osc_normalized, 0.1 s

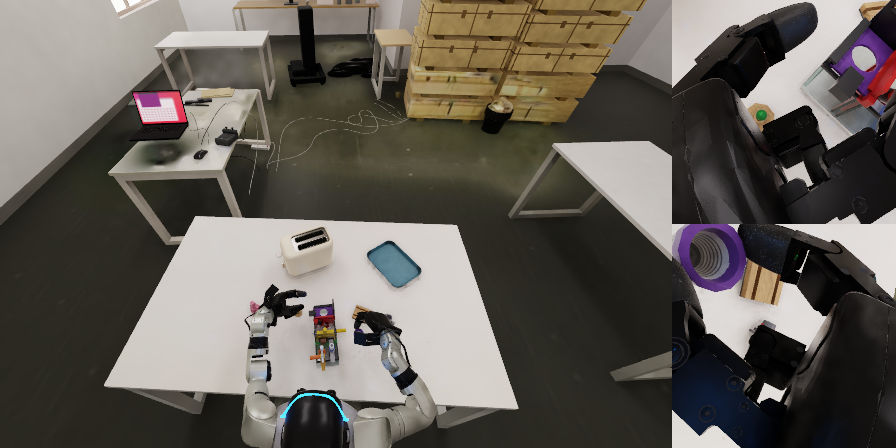R 289 -121 118, -14 48 -86, 95 31 2, 35, tips 4 63 132, 2 107 128, -40 44 61. L 397 92 140, 9 -99 13, -88 -2 48, 61, tips -7 -49 133, -7 -119 135, -41 -42 56. Camera -64 -54 1088, 67 3 -74, 4 -100 0

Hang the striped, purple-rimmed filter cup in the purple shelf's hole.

[0.052, 0.019, 0.048, 0.003, 0.003, -0.011, 1.00, 0.000, 0.000, 0.000, 0.000, 0.000, 0.000, 0.000, 0.000, 0.000, 0.013, -0.005, 0.006, -0.038, 0.040, -0.003, -0.86, -0.005, 0.023, -0.002, -0.005, -0.023, -0.001, 0.000, 0.000, 0.000]
